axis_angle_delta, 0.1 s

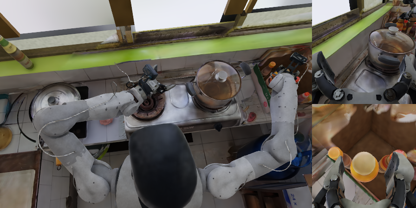R 575 -736 249, 66 -57 -50, -65 -76 0, 76. L 475 -50 389, 60 -80 0, -80 -60 1, 125. Camera -8 -5 1207, 38 1 -93, -1 -100 -2

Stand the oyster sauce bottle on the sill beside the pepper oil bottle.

right position: 0.4 -0.2 -1.2; rotation: -0.25 0.93 0.27 0.3; gripper: 7.6
left position: 0.0 0.0 0.0; rotation: 0.81 -0.59 -0.05 0.1; gripper: 12.6
